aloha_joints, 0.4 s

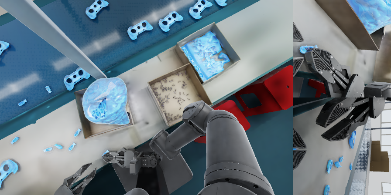R joints 156 -144 -65 -88 -13 -35 -41, 130 80 24, 46 87 -17, 88 -47 -1, 3. L joints 19 86 -58 -120 16 -22 2, 115 145 55, 26 -81 -53, -95 -30 0, 27. Camera 188 -196 701, 15 -7 -99, -49 -87 -1
[0.325, 1.504, -1.019, -2.096, 0.276, -0.383, 0.036, 0.25, 2.726, -2.522, -1.133, -1.543, -0.232, -0.617, -0.707, 0.03]

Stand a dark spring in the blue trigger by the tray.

[0.325, 1.504, -1.019, -2.096, 0.276, -0.383, 0.036, 0.25, 2.725, -2.519, -1.134, -1.552, -0.233, -0.605, -0.705, 0.00]
